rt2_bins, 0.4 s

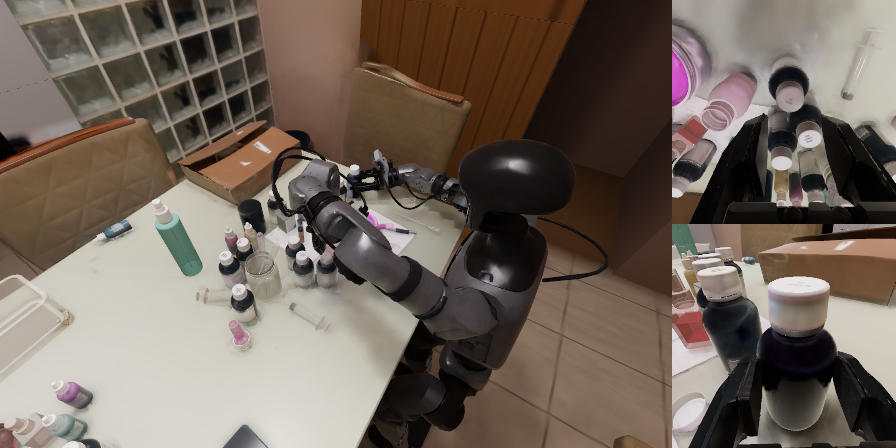R 427 -208 48, 79 58 -17, 59 -81 -2, 48. L 297 99 141, -1 0 -100, -18 98 0, 39. Camera 22 442 654, 41 -57 -72, -81 -59 0

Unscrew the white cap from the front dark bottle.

0 129 128 120 128 128 128 240 128 128 128 128 128 128 128
